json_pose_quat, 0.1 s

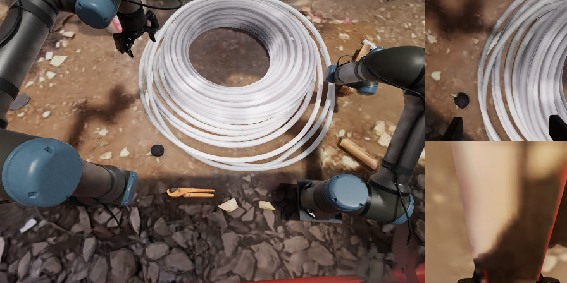R 702 -731 29, 37 -17 -91, 44 90 1, 46. L 412 244 478, 0 1 -100, 74 -67 -1, 88. Camera -168 -13 1194, 35 0 -94, 6 -100 2
{"right": {"position": [0.702, -0.731, 0.029], "rotation": [0.203, 0.219, 0.953, -0.043], "gripper": 0.046}, "left": {"position": [0.412, 0.244, 0.478], "rotation": [0.004, -0.913, -0.408, -0.002], "gripper": 0.088}}

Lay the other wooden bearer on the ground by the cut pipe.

{"right": {"position": [0.702, -0.731, 0.027], "rotation": [0.202, 0.219, 0.953, -0.044], "gripper": 0.007}}
